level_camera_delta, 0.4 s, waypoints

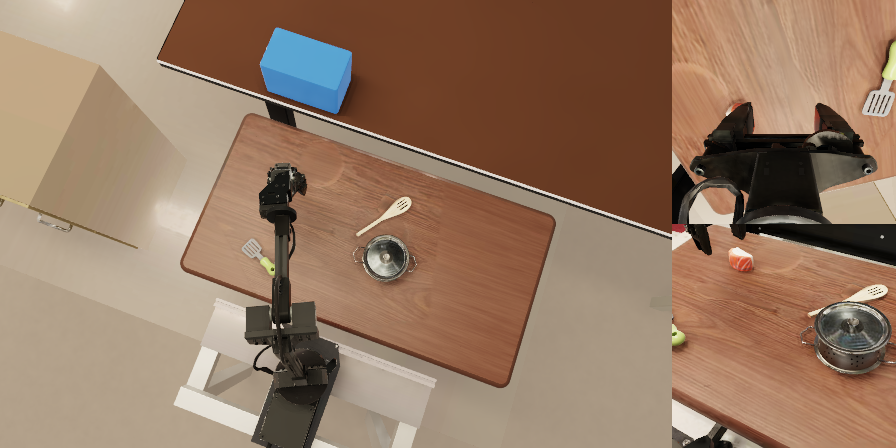R -98 978 248, 0 100 0, -62 0 -79, 51. Camera 1076, 0 98 20, 100 0 0

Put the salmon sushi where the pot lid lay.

done
